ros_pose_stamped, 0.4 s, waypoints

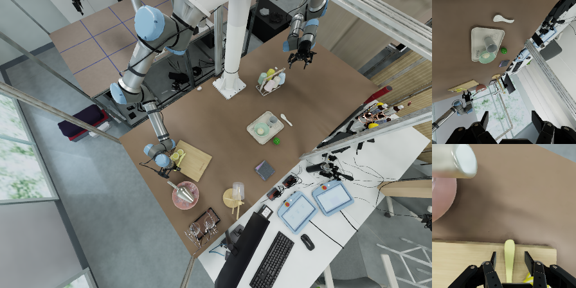R 357 -928 44, 1 0 -100, -91 -42 0, 60. L 446 178 442, 48 -80 -35, 85 34 40, 88. Camera 701 -768 1222, -23 19 -95, 64 77 0
right_pose: {position: {x: 0.3566, y: -0.9281, z: 0.0443}, orientation: {x: 0.841, y: -0.540, z: 0.003, w: 0.000}}
right_gripper: {position: 0.0596}
left_pose: {position: {x: 0.4456, y: 0.1776, z: 0.4418}, orientation: {x: 0.549, y: 0.609, z: -0.166, w: 0.547}}
left_gripper: {position: 0.0882}

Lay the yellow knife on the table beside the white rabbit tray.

right_pose: {position: {x: 0.3559, y: -0.9275, z: 0.0298}, orientation: {x: 0.842, y: -0.540, z: 0.002, w: -0.001}}
left_pose: {position: {x: 0.4449, y: 0.1774, z: 0.4420}, orientation: {x: 0.550, y: 0.607, z: -0.169, w: 0.548}}
